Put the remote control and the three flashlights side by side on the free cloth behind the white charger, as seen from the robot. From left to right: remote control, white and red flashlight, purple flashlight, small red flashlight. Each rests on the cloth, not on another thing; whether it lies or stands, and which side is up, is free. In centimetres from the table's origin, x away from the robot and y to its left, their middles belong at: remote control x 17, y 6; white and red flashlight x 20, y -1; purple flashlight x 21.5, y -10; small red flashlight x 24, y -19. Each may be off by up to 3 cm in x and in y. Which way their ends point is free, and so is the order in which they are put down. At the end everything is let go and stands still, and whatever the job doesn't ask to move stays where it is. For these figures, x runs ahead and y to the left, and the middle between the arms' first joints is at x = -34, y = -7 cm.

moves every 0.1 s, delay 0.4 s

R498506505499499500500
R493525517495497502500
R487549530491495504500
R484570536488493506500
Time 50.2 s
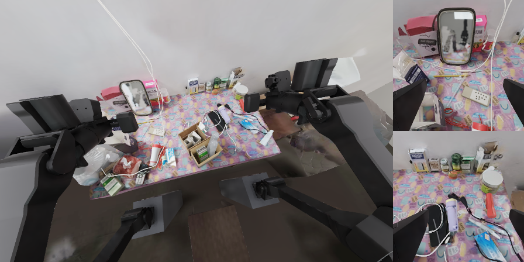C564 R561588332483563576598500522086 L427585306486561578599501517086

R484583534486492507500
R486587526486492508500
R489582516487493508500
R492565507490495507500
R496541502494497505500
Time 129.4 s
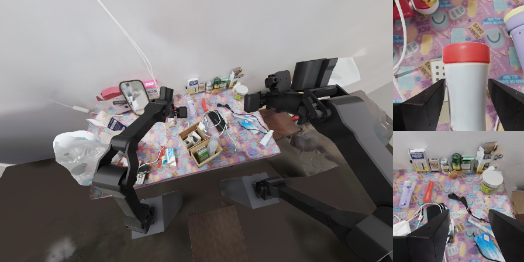C564 R561588332483563576598500522041 L466641349502585552600497501043

L510509507
L505505504
L502502502
hold
hold
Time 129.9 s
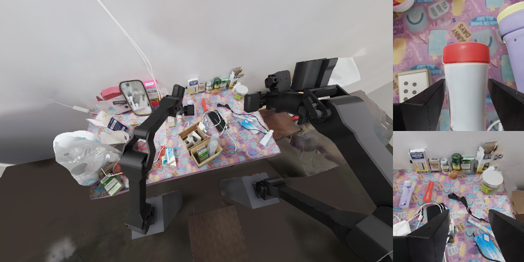C564 R561588332483563576598500522041 L474649356499588547600499503043

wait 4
L499500503
L498500506
L498501507
L498502507
L499501506
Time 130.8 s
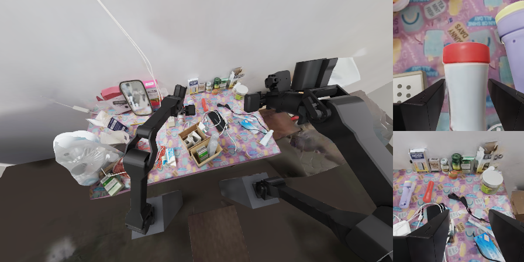C564 R561588332483563576598500522041 L475650356499588547600499503043

L499501505
L499501504
L499501504
L499504503
L499503503
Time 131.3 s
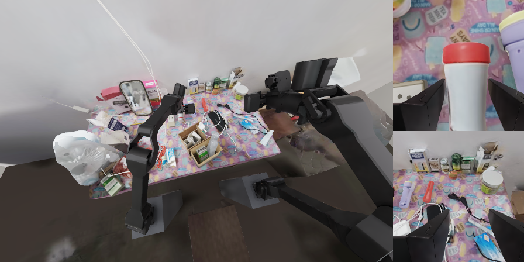C564 R561588332483563576598500522041 L474650360499588547600499504043

L500503503
L500503503
L500504503
L499504503
L499503502
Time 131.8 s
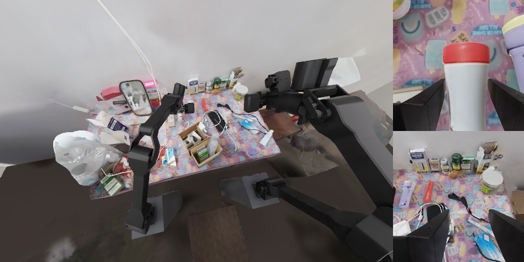C564 R561588332483563576598500522041 L473652361499588547600499504043

L500504502
L501502502
hold
hold
hold
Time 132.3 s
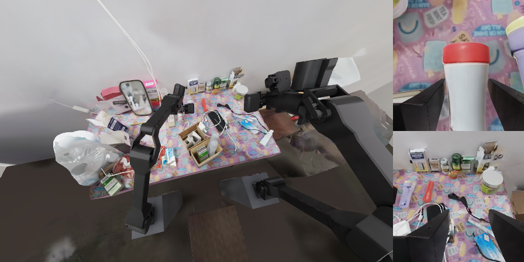C564 R561588332483563576598500522041 L473654362499588547600499504043

hold
L500500500499500500516
L500500500500499500516
L499500500500500500515
hold
hold
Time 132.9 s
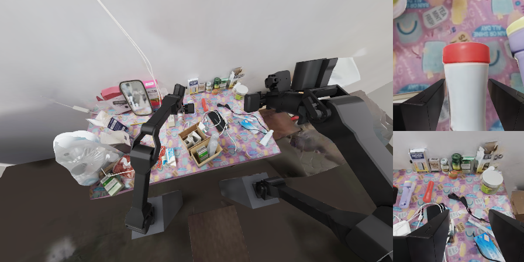C564 R561588332483563576598500522041 L473654363499588547600499504043

hold
hold
hold
L500494498
L500488497
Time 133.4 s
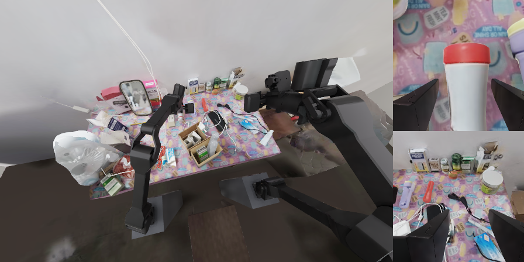C564 R561588332483563576598500522041 L473654363499588547600499504058

L501486495
L501485496
L501491497
L500491497
L501489496
L501485496
L500485496
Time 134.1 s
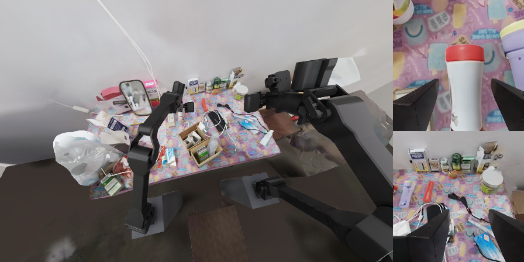C564 R561588332483563576598500522041 L473649361499588547600499504058

L500491497
L500496499
hold
hold
hold
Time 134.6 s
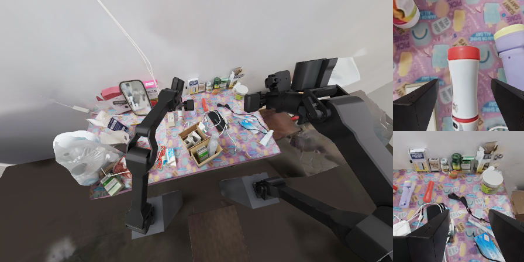C564 R561588332483563576598500522041 L473643360499588547600499504058

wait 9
L498498499
L492489497501499500500
L484477494503499499500
L476466491505498499500
L469458486506498499500
L465452480507498500500
L461449473508498500500
L459447467509498500500
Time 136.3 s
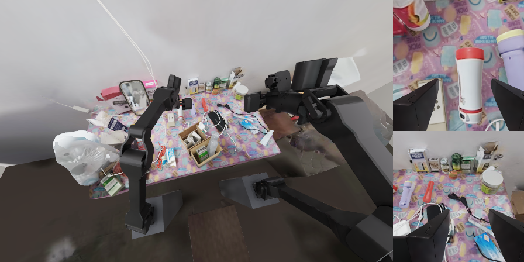C564 R561588332483563576598500522041 L469636358499587549600498505058

L460450461509498500500
L460454456509497501500
L463458452509497502500
L467463450509497502500
L472470450509497502500
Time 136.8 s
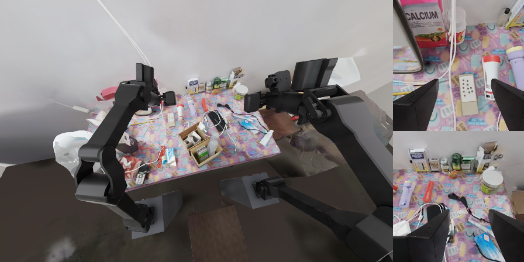C564 R561588332483563576598500522041 L450611346497580560600497509058

L477477452509497503500
L481483456508497504500
L485487462506498503500
L489491469505499502500
L493494477504499502500
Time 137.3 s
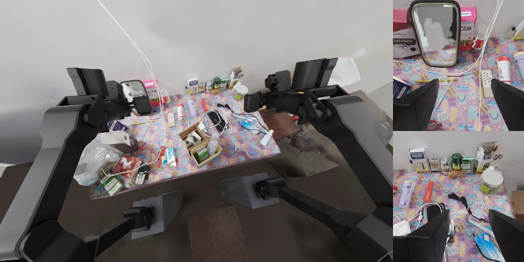C564 R561588332483563576598500522041 L433591322492569572599497514058

L497498487
L498499495
L499500498
hold
hold
